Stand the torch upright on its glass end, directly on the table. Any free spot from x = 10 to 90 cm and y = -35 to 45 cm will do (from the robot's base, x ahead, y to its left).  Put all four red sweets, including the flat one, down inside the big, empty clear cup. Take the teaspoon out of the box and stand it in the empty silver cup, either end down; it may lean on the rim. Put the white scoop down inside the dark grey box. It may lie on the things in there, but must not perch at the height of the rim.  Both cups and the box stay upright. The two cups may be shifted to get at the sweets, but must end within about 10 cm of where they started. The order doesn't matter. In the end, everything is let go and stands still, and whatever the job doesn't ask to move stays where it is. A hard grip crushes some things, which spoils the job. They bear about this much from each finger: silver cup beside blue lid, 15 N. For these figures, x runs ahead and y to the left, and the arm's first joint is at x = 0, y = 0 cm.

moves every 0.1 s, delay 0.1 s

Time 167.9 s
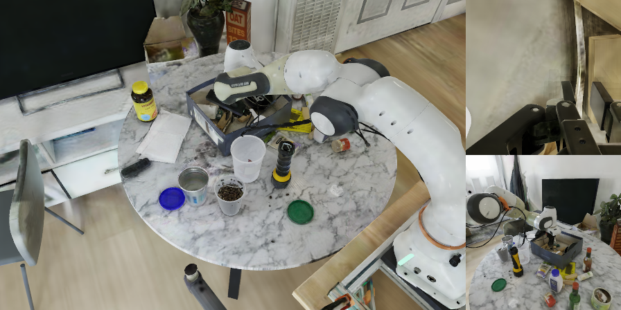C552 R499767497491600502413491548021e571653409

R507492499501502496500
R504493499501501497500
R503496498
R503499497
R504500497
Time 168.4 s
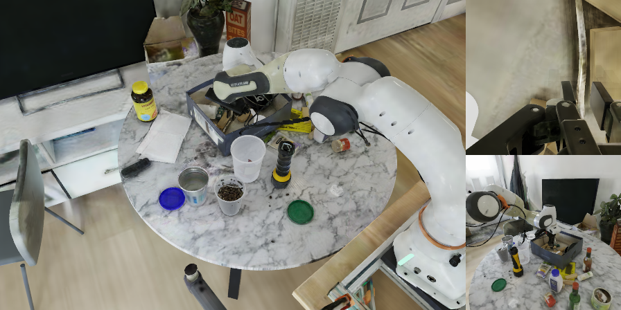C552 R500765498495600503414494550021e570652408

R504501497
R504501497
R504501497
R504501497
R504501497
R503500497
R502500497
R501499498
R501498499
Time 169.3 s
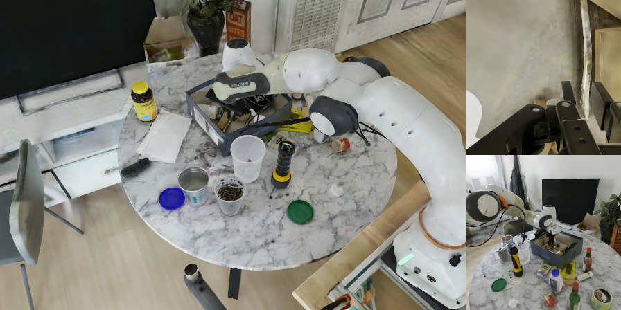C552 R501765497495600503413495550021e570652408

hold
hold
hold
hold
hold
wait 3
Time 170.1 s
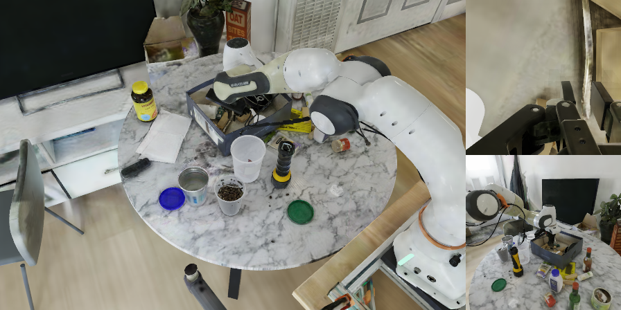C552 R501765497496600503414495550021e570651408

hold
hold
R498500509501498503494
R496500518502496505494
R494500527504494508488
R492500534505492510493
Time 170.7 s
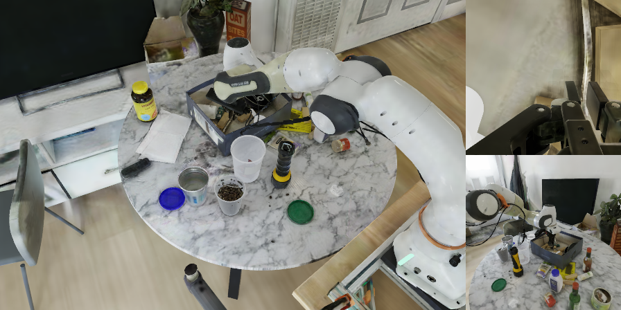C552 R501764498495600504413494549013e571651408

R490501537505491512488
R488503537504491513493
R487506530503493511493
R488507521502495509500
R487507514501496507500
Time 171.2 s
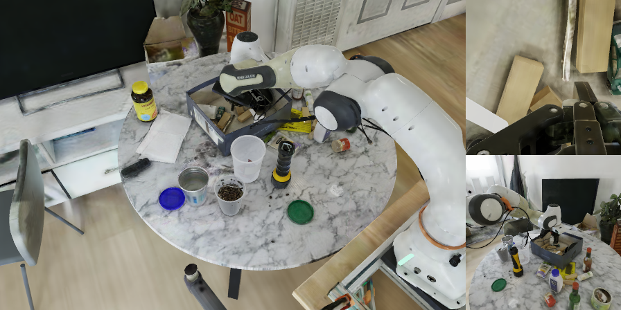C552 R502763508487599508411485542000e574654412

R486511509501497506500
R487515507501498506500
R489518507501498506500
R490519508501498505500
R491517508501498505500
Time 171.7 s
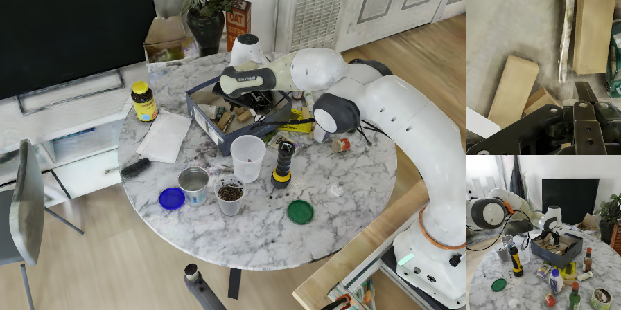C552 R500765508486599508410484541000e574657413

R491516509501498505500
R491515509501498505500
R491514509500499506500
R492512510500499506500
R492509510500499506500
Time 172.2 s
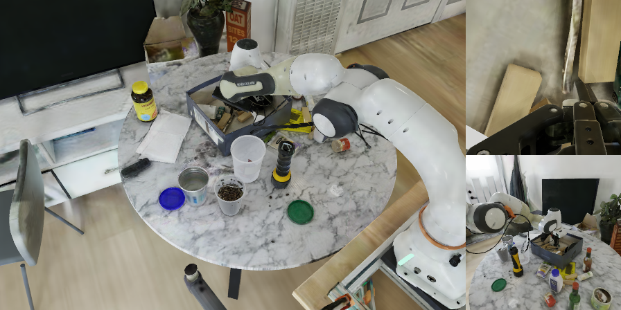C552 R500770508486599508410484540000e574661413

R492507509500499505500
R492505508500499505500
R492505507500499505500
R493505506500499505500
R493505506500499505500
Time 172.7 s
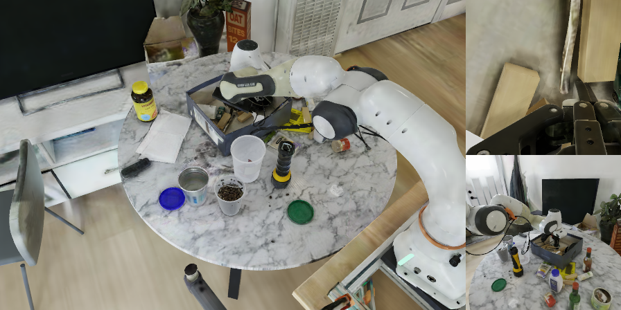C552 R500770509485599509410483540000e575663413

R493505506500499505500
R493505506500499505500
R493505506500499505500
R493505506500499505500
R494504507500499504500
R495503506500499503500
R495503505501499503500
R496503503
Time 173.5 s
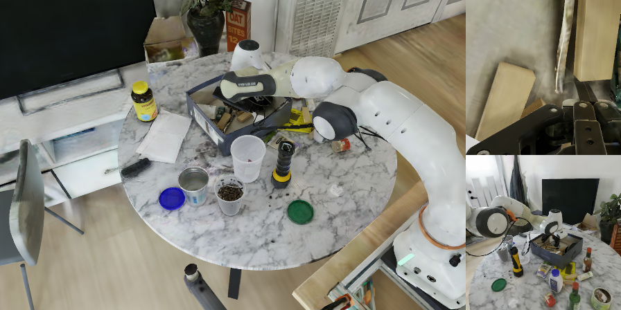C552 R499771510483598509411481541000e575664414

R496503502
R496503502
R496503502
R496503502
R496503502
R497503502
R497503502
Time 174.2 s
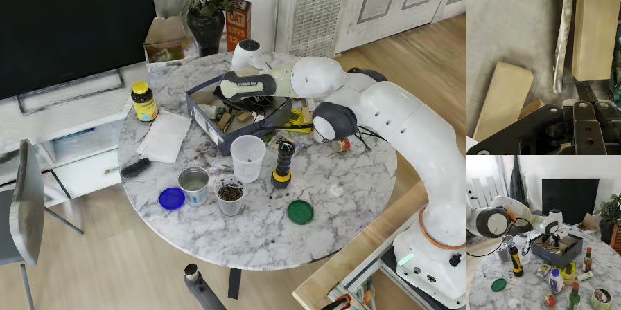C552 R499771510482598509411480540000e575664414

R498503502
R498503502
R498503502
R498503502
R498503502
R498503501
R498503501
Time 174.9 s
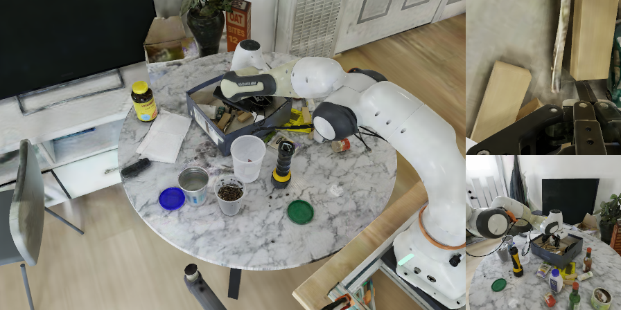C552 R498771510481598509411479540000e576665414

R499503501
R499503501
R499503501
R499503501
R502503498
R505502496
R509503494
R513503491
R515503490
R518503488
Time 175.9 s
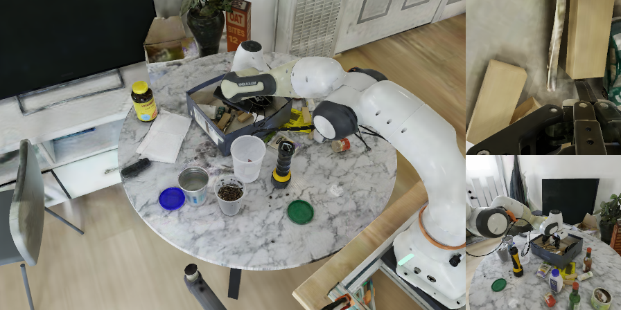C552 R498771511479597511411476539000e576664414

R520503487497499497500
R523503485497499497500
R522503486497499496500
R520503486497500497500
R518503487497500497500
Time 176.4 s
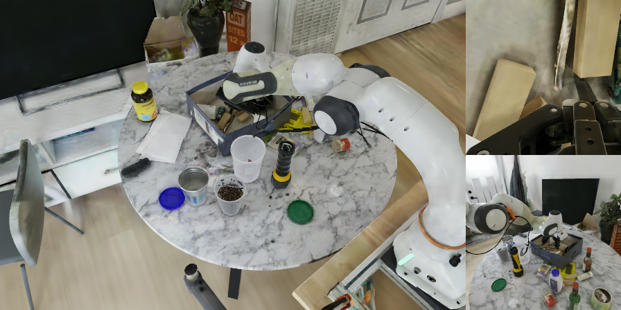C552 R499771510478597511411475539000e575660414

R516503488497500497500
R515503488497500497500
R514503488497500497500
R514503489497499497500
R514503489496499497500
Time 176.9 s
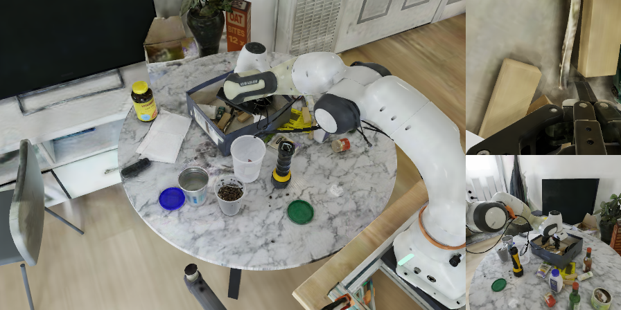C552 R500771510478597512411475539000e575659414

R514503489496499497500
R514503489496500497500
R514503489496500497500
R514503489497500496500
R514503489497500496500
R514503489497500496500
R514503489497500496500
R514502488497500496500
R514501488497500496500
R514501488497500496500
R514501488497500496500
R513501488497500497500
R513501489497500497500
R512501489497500497500
R511501490497499497500
R510501491497499497500
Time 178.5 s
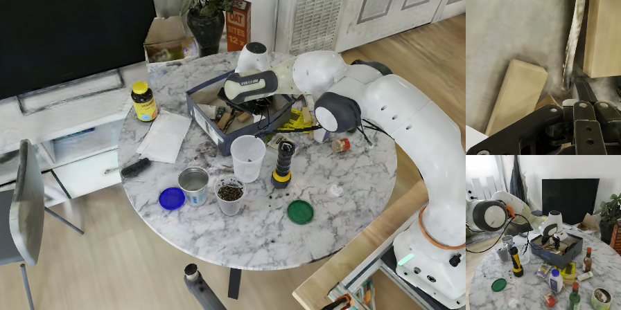C552 R501771509479597511411476539000e575657414

R510501491497499497500
R509501491497500497500
R509501491497500497500
R509501491497500497500
R509501491497500497500
R509501491497500497500
R509501491497500497500
R508501493498500498500
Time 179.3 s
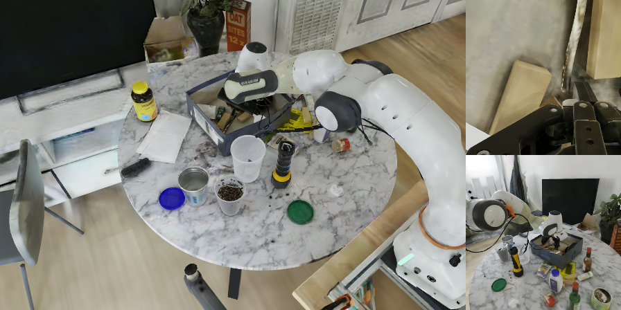C552 R502771508479597510411477540000e576657414

R506501496
R504501498
R503501499
R502501499
R502501500
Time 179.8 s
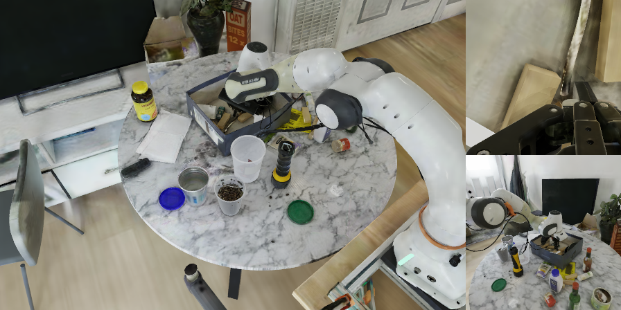C552 R503771507480598508411479540000e576655413

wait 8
R500490500
R499479500500500498500
R498480493498503495514
R495481489497506493509
R492484487497508492506
R491488491499507494500
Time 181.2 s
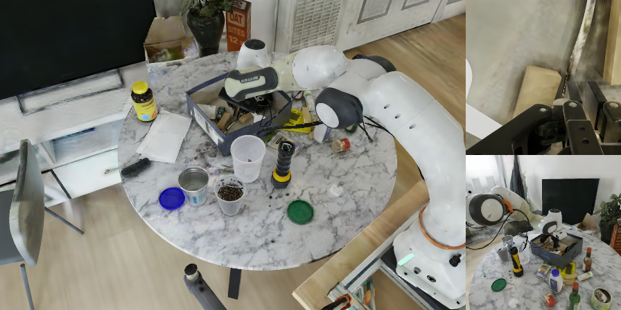C552 R505769504486599505410485542011e575653412

R490490494500507495509
R491491497500507496509
R491491497499507496506
R490491498499507496500
R489491498500507496500
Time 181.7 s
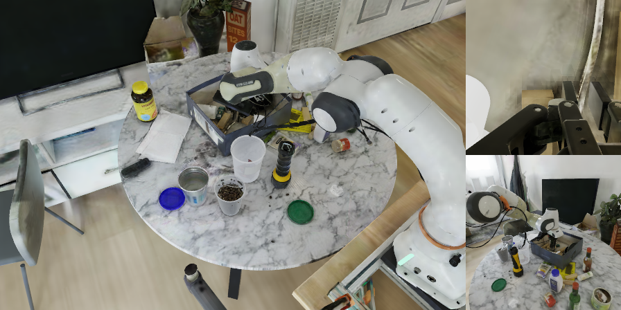C552 R505769499494600502412493547018e572652410

R487491500500507497500
R486492503501505498500
R486492506502504499500
R487493509503503500500
R487494509503502501500
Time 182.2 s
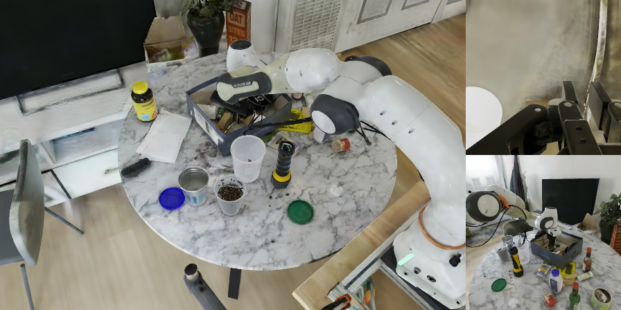C552 R505768496498600499414498551018e571652409

R487495509503502501500
R487495509503502501500
R487495509503502501500
R487495509503502501500
R487495508503502501500
R487495508503502501500
R488494508
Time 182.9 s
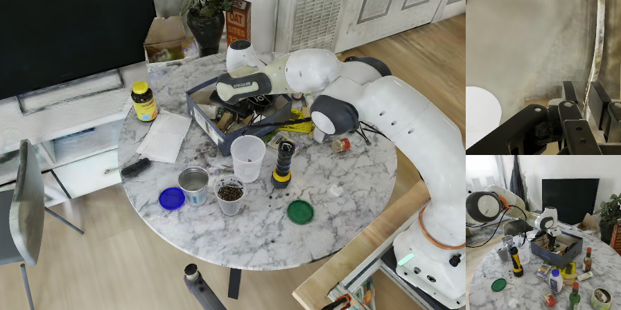C552 R505768496498600500415498553018e571652409

R489493508
R489493508
R490492507
R490493507
R490493507
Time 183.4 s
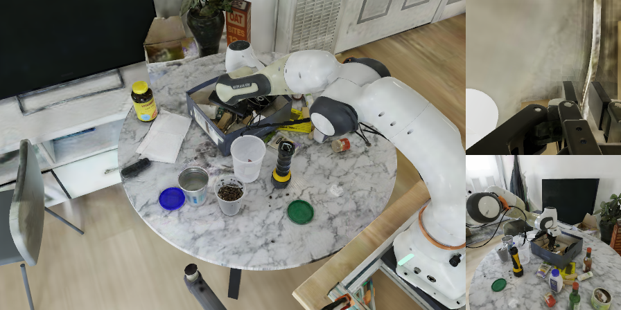C552 R505769497498600501415498553018e571653409

R490493507
R490492506
R490492506
R490492506
R490492506
R490492506
R491492507
R492494506
R495496504
R497499503
R498499502
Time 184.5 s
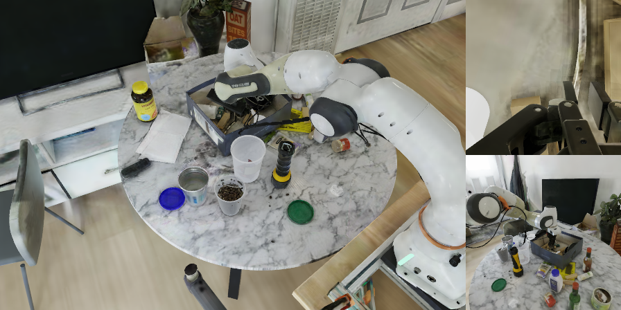C552 R503767498497600502415497553018e571654409

R498499502
R498499502
R497498502
R497498502
R497498502
R498498502
R498499502
R498499502
R499499502
R499499501
R499499501
R499499501
R499499501
R499503501
R499506500
R500509500
R500510500
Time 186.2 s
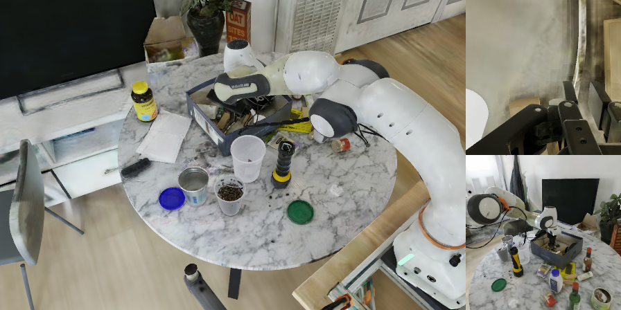C552 R503768498498600502415497553018e571655409

R499510501
R498509502
R497507503
R497504503
R497503503
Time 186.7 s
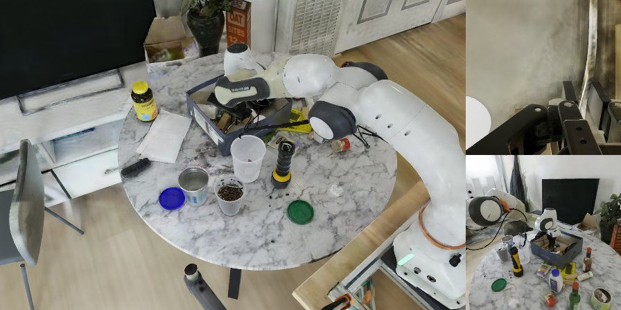C552 R503771497498600501415498553018e571656409

R498503503
R498503503
R498503503
R498503503
R498503503
R498503503
R498503503
R498503502
R499503501
R499503501
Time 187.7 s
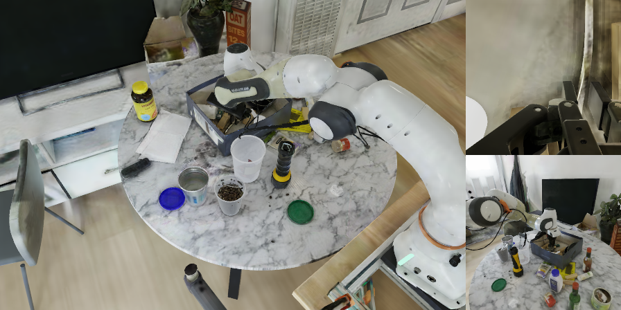C552 R503771498498600502415497553018e570657409

R499503501
R499503501
R500503501
R500503500
R500503500
R500503500
R500503500
R500503500
R500503500500500501482
R500503500500500501482
R500503500499500501486
R500503499499500500491
R500503499499500500491
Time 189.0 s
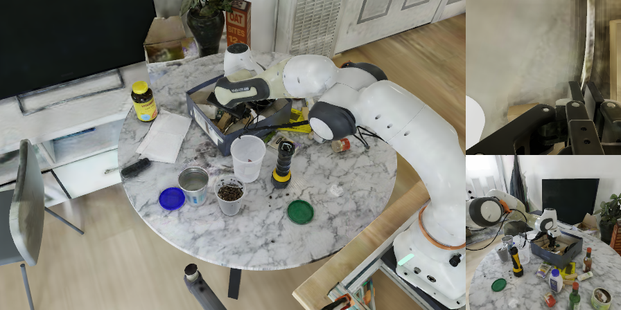C552 R503771498497600503415496553009e571657409

R500503498499500500491
R500503498
R500503498
R500503498
R500503498
R505494500
R509486503
R513475505500499499491
R517463506501499499491
R514448503507496495491
R511437497513494491491
R508430488517492487491
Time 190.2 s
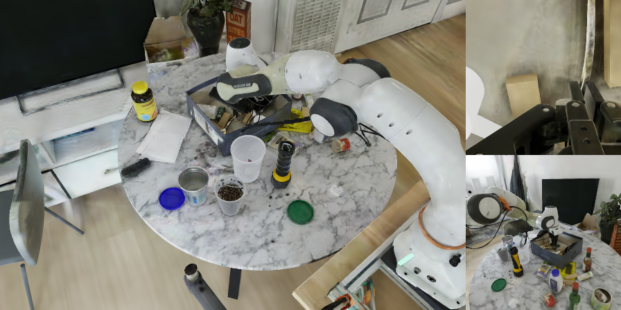C552 R505765503499600509415495552009e570653408

R506429480519492485491
R507430474519493485491
R511432473520494486491
R513435472520495488491
R515437471520495488491
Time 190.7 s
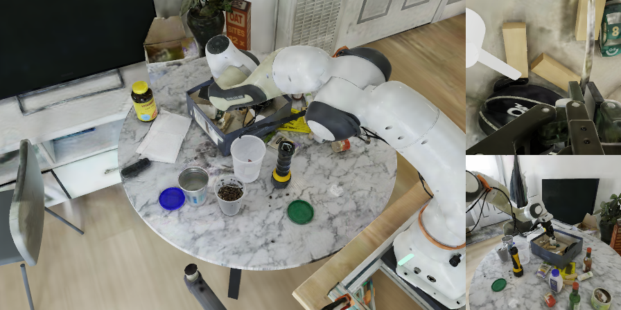C552 R501742502513592537409496541009e562637393

R514439468520495489491
R512442465520495490491
R510446461520495491491
R509449459520495491491
R508454456520495492491
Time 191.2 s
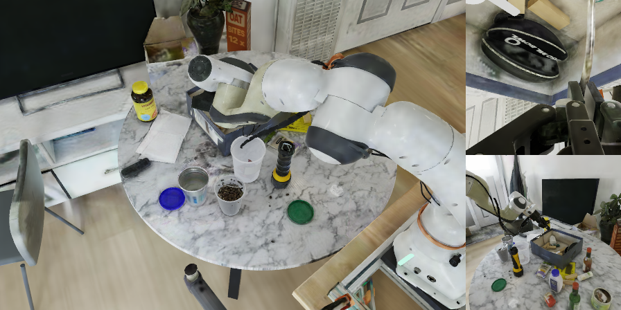C552 R497721493520573566405498531009e557627371

R507457455521495492491
R507464456520496493491
R506469458520496493491
R509479470516497495491
R509483471512499496491
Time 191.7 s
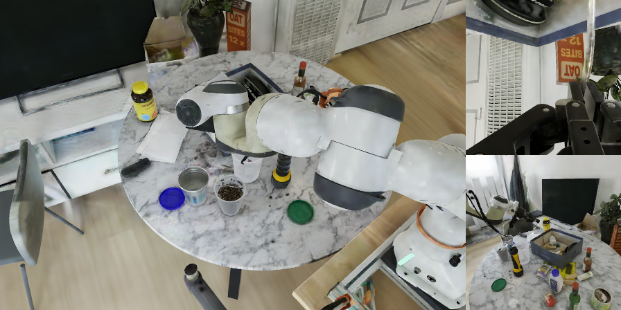C552 R491707477519549585402499522009e555625346

R508484471508500497491
R505482468506501497491
R509484475504503497491
R509487471502504498491
R508489468500504498491
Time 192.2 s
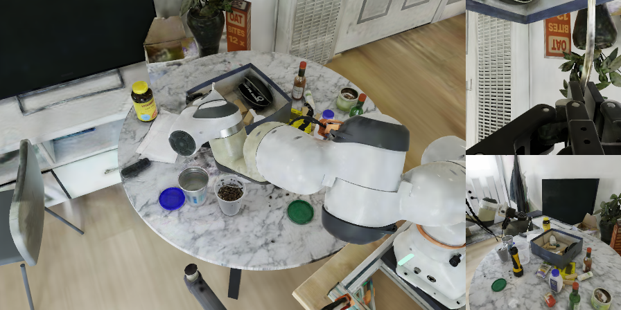C552 R485702464516539591402499517009e556628333

R505490464499504498491
R508492470499504498491
R506494468498504499491
R504497466497505499491
R502499461496505499491
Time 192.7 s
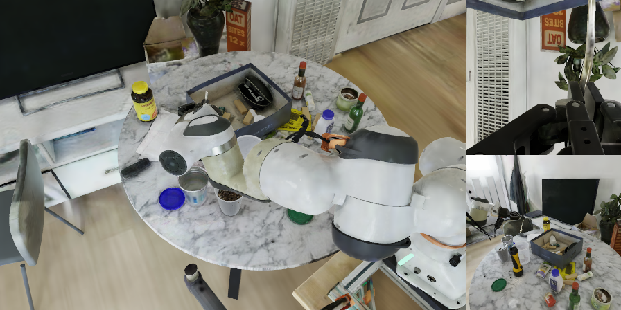C552 R481700452515536592401499516009e558628326

R504501468496505499491
R503505466496505499491
R503509466495506499491
R502511465495506499491
R503510469496505499491
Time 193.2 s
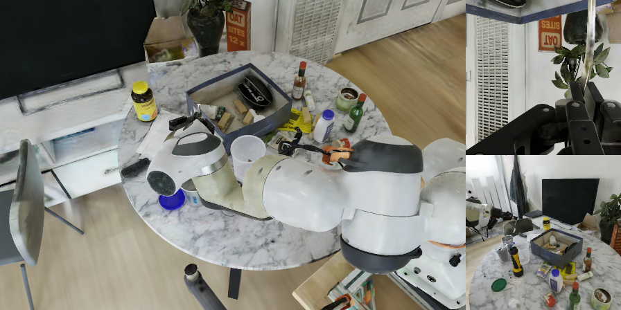C552 R475701438515536592401499516009e559628322

R505510475497505499491
R507511481497505499491
R509511486497505499491
R510510489497505499491
R511508492497505498491
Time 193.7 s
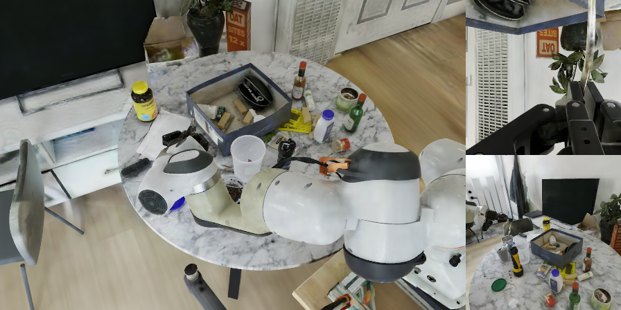C552 R472705429515537592401498516009e560630319

R511507492497505498491
R511506493497505498491
R511506493497505499491
R511506493497505499491
R512504494497505499491
